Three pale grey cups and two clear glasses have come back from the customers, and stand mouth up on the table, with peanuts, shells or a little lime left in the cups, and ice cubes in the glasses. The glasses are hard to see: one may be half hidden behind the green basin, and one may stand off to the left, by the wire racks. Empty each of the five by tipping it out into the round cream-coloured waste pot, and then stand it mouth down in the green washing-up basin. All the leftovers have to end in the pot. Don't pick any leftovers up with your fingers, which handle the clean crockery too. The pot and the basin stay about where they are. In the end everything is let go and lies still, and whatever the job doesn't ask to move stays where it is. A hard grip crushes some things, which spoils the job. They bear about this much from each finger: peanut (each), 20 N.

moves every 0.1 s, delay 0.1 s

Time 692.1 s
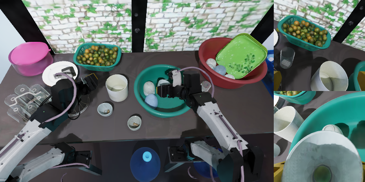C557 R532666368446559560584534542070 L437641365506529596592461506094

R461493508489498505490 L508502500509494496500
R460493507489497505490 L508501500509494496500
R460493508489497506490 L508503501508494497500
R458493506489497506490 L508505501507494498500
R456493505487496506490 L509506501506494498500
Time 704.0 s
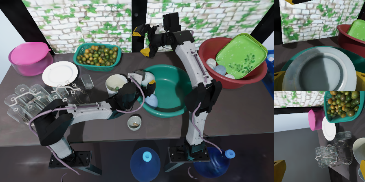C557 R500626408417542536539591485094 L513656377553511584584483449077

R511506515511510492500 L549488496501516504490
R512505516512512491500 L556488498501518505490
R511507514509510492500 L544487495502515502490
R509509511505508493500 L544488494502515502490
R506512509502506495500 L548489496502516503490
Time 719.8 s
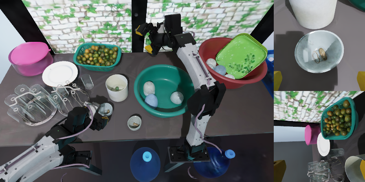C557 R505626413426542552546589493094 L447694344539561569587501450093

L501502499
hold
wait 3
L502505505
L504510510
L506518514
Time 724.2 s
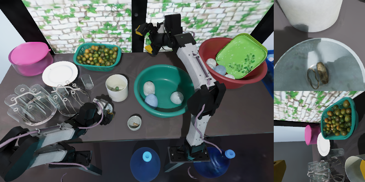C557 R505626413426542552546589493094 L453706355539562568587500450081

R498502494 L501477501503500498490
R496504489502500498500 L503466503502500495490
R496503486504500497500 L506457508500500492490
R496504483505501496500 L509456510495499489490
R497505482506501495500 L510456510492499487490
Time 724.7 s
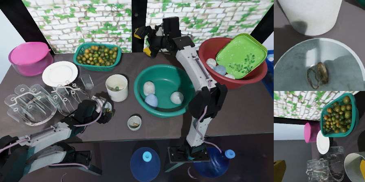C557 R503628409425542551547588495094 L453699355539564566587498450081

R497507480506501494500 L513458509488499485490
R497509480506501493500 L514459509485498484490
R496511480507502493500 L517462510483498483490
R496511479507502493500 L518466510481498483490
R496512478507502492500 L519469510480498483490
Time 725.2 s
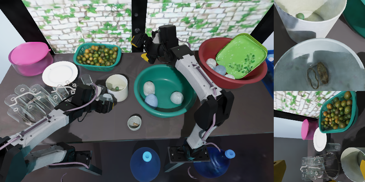C557 R499630399427543553552586502094 L457684359546571553587476457081

R497512478507502492500 L520470511480497483490
R497512479508502492500 L521471512479497483490
R497512479508502492500 L522473513479496483490
R497513479508503492500 L522475515479496483490
R498513480507503493500 L522476514479496483490
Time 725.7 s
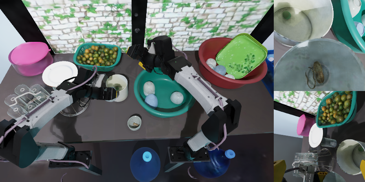C557 R495634387429543556558581511094 L463675364555576534583452472081

R501510489505503494500 L516483509485497487490
R502509492505503494500 L515485508486497488490
R501509493505503495500 L514486507485497489490
R500510491505503495500 L514486510486496489490
R501507495504503496500 L510489506489497491490
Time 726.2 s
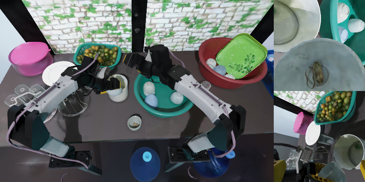C557 R493637380431543558562577516094 L470670369562575522578439488081

R502507497503503496500 L508491504490498492490
R502506498503502496500 L507491504491498493490
R501507496503502496500 L508492505491498493490
R501506496503502497500 L508492504490498493490
R501506496503502497500 L507492504490498493490
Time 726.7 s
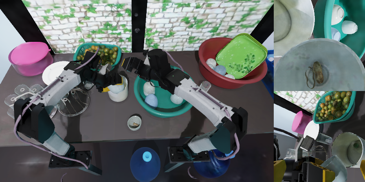C557 R492639377433543560564575518094 L472668372566573516575433497081

R502506497502502497500 L507492505491498493490
R502505499502502497500 L505493503493498494490
R502504501501502497500 L503494501495499496490
R503504502501502497500 L502495499497499497490
R503504503501502498500 L502496499498500497490
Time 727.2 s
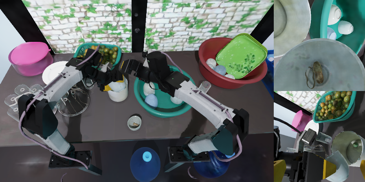C557 R492639375433543561565574519094 L474667373568572512572431504081

R502504503 L501497499498500497490
R502504502 L501496499498500497490
R502503502 L501497500498500497490
R501503501 L501498500
R501502501
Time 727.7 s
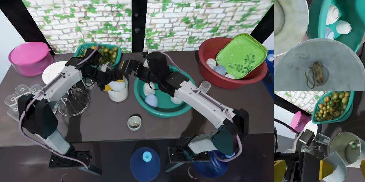C557 R492640376435543562566573519094 L474666373570571511571430505081

hold
hold
hold
hold
L502499505496499498490
L505497509492497496490
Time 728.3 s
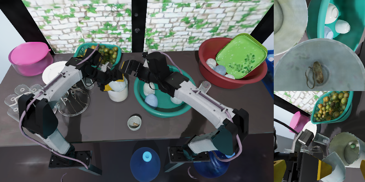C557 R492640376435544562566572519094 L475666373570570510570429506081

L508497512488496494490
L509497511485495492490
L508495510483495490490
L507494509482494489490
L505493508481494488490
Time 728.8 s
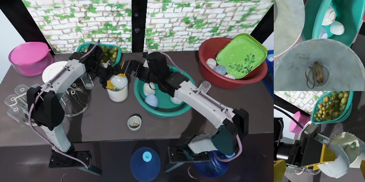C557 R492640376435544562566572519094 L477665378575566503564427523081

L505492506480494488490
L504492506479493487490
L504492505479493487490
L502492504478493487490
L502491504477493487490
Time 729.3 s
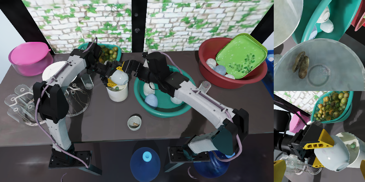C557 R492640376435544562566572519094 L478663382583555495550428548081

R497503502 L501491504477494486490
R493505504 L500491503477494486490
R491508505 L500491503477494486490
R489513506 L499490503477494487490
R487518507498500498500 L499489503478495487490
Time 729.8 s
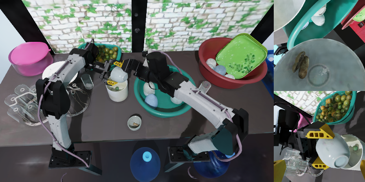C557 R491639376434541563565573520094 L477662385591541491535439571081

R487520507497500498500 L499490503479495487490
R488520507497501498500 L499491503479495488490
R488519507497501498500 L498492501479496488490
R488519508497501498500 L499498498482498491490
R488519508497501498500 L500503496487499494490
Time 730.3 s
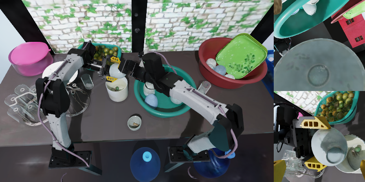C557 R487642378434541562565573521094 L476657387596527491522452585081

R487518508498501498500 L501507496491500497490
R487516508 L501508495493500498490
R487516508 L501507495495500499490
R488516508497501499500 L501507495495501499490
R487515508 L501503496497501499490
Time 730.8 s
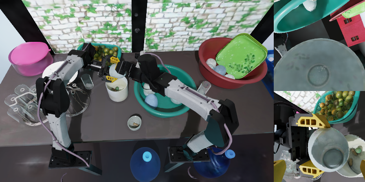C557 R484647381434542562566572521094 L476657387597524490519458589081

R487513509 L501500498
R484513510
R483511510 L501502499
R483509510 L501502499
R486503509 L501502500
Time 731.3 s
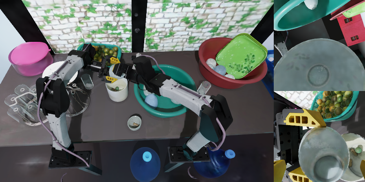C557 R480653383434545561567572520094 L476657387597522489519460590081

R487499509 L501502500
R487497509
R487499509
R487501509
R487501509
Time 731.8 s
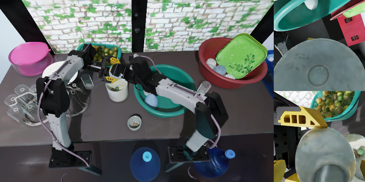C557 R477655384435545561567572520094 L476658387597522489519459589081

R489499508
R491497507
R492496506
R492495506
R493496505
R493496505
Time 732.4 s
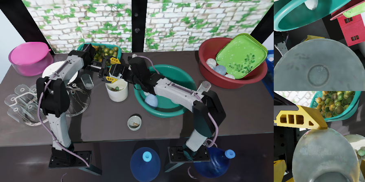C557 R475656386435545561567572519094 L476658387597522489519459589081

R495498503
R497499503
R499499502
hold
hold
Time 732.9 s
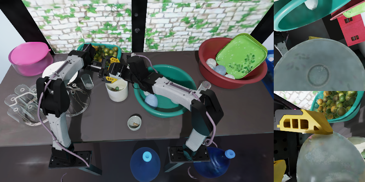C557 R474655387435544562566572519094 L476658387597522489519459589081

hold
R500500500500500500460
R500500500500500500460
R497497498501499501460
R497497497501498501460
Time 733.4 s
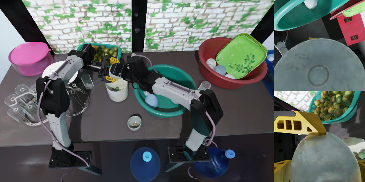C557 R475656387437545563568571517076 L475657387597521489519459589081

R498497497501499501460
R498497497 L494494503503499501514
R498497498 L489486505505499500513
R498497498 L476483506506500500511
R502502499 L463484509508500500500
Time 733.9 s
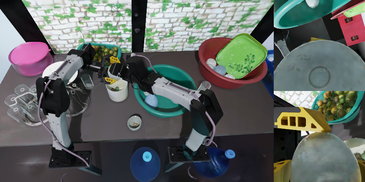C557 R473655387435543563567572519076 L474656385597522488520464591092

R503501500 L465490513514499499500
R503502500 L471496509526501502500
R503501500 L477495499528502506500
R512499494 L482495490529502509500
R521497487499500499490 L484495484530502512500
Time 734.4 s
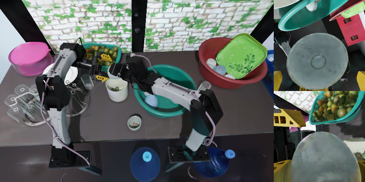C557 R473655387435543563567572519076 L463656388596525491520454587092

R534495482498500496490 L489492476529502513500
R541490481498499494490 L494491473528502513500
R532489489501500496490 L495493479519501510500
R533493492501499493490 L499497480516501510500
R537502489499498488490 L501501480517502510500
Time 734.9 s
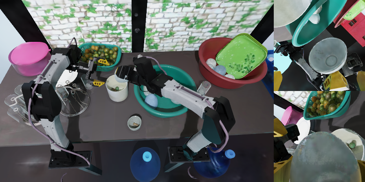C557 R484654380438550560571569516076 L460656382593538500528431567092

R537504491499498488490 L503500479516503510500
R538499492501498489490 L506497476517503510500
R541500490500497487490 L507498476519503510500
R541503490499497486490 L506499476517503510500
R541501492500496486490 L506500476517503510500
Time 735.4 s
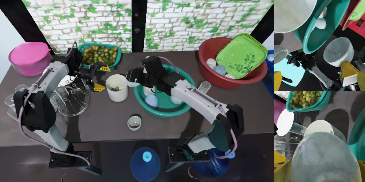C557 R499656375447564555582556513076 L461659375588546505538423551092

R541499493500496485490 L506502477518503510500
R540497494501496486490 L506503476517503510500
R539493496502495486490 L505503476518503511500
R540492496502495485490 L505504476519503511500
R538492496502495486490 L505504477518503511500
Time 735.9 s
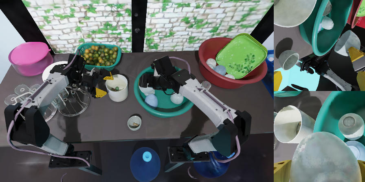C557 R516662369462580547592538511076 L465662366584553511548418532092

R539495497501495485490 L504506476519503511500
R541498496500495484490 L504507476520503511500
R537498498501496485490 L503507479518502510500
R537501498501496484490 L503508477520502511500
R540504497499496483490 L503512475522502512500
